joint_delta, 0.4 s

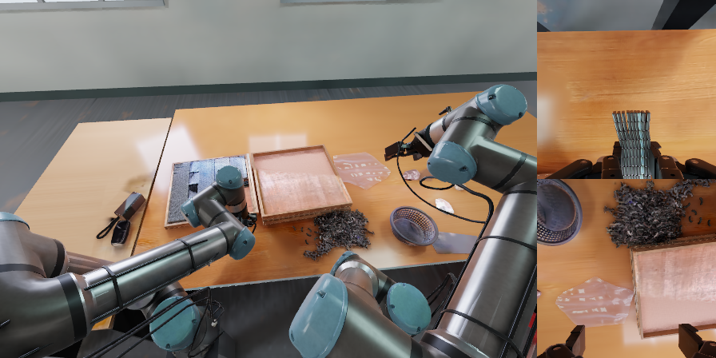R joints 46 -126 111 -94 -70 -41, 375 -365 412, 46 4 -89, 0 100 4, 87. L joints 42 -105 136 -121 -90 -49, 316 157 118, -1 0 -100, -3 100 0, 28. Camera -118 69 925, 64 -3 -76, -6 -100 -1

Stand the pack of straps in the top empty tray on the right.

L506555460485500499472
